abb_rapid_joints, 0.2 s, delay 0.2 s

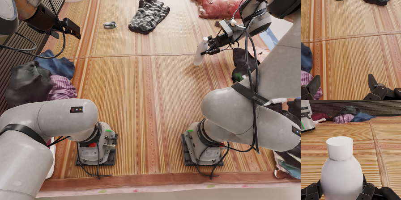R joints -29 38 3 -99 44 88 -144, 524 -334 150, -17 89 -43, 99 16 -6, 65. L joints 7 -64 3 -164 -2 127 12, 345 335 380, 45 -1 -89, -4 -100 0, 89. Camera -96 -6 712, 41 0 -91, 0 -100 0
T_ROB_R: MoveAbsJ [-29.1,38.4,2.5,-98.9,44.1,87.7,-143.7], vmax, fine, tool0;
T_ROB_R: g_MoveTo 65.0;
T_ROB_L: MoveAbsJ [7.1,-63.5,3.2,-164.4,-2.5,127.2,11.8], vmax, fine, tool0;
T_ROB_L: g_MoveTo 88.8;

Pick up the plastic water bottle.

T_ROB_R: MoveAbsJ [-31.5,42.8,3.8,-93.9,46.1,83.9,-146.3], vmax, fine, tool0;
T_ROB_R: g_MoveTo 24.8;
